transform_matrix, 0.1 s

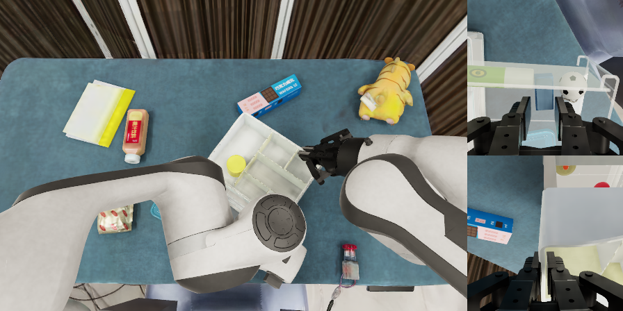R 432 -153 242, 34 54 -77, -85 53 1, 5. L 236 -21 157, -3 13 -99, -88 46 9, 22. Camera 192 -17 845, 35 3 -94, 7 -100 -1
right matrix: -0.416 -0.845 0.336 0.432 -0.651 0.535 0.539 -0.153 -0.635 0.005 -0.773 0.242; gripper: 0.005
left matrix: -0.470 -0.882 -0.034 0.236 -0.876 0.463 0.134 -0.021 -0.103 0.093 -0.990 0.157; gripper: 0.022

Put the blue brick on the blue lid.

right matrix: -0.427 -0.834 0.350 0.434 -0.645 0.552 0.528 -0.157 -0.634 0.000 -0.774 0.241; gripper: 0.000
left gripper: 0.020
